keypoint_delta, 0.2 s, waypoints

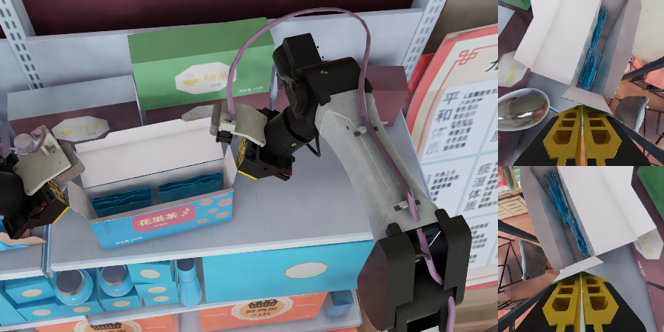R 19 715 423, -56 83 -1, 7 6 100, 0. L -247 715 352, 49 82 29, 57 -5 -82, 0. Camera 856, 3 86 51, 100 -4 0

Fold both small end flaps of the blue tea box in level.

R479488489500501513501499513 L529488505497501506498500506
